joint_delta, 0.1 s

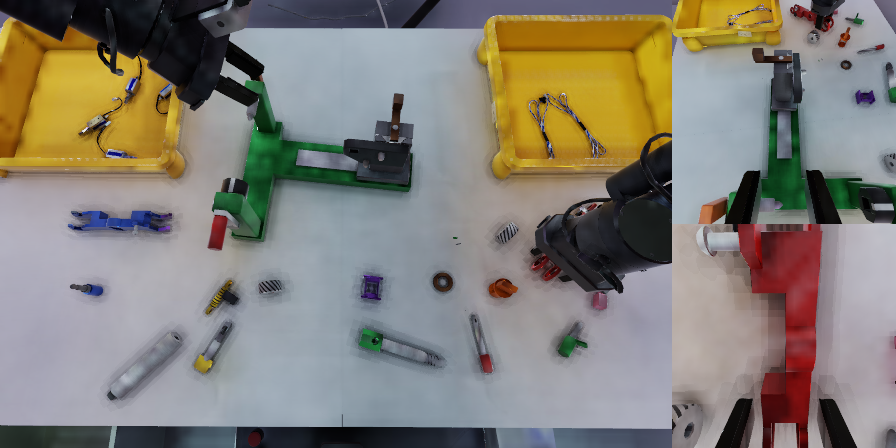R joints -17 -51 16 -99 -48 79 -20, 258 -343 18, -2 3 -100, -73 -68 0, 44. L joints -87 58 -78 -60 -38 -62 4, 446 111 209, -8 -72 -69, -99 11 0, 29. Camera 143 3 602, 29 0 -96, 1 -100 0

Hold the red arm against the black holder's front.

R500501501503501496497501 L500500500500500500500501
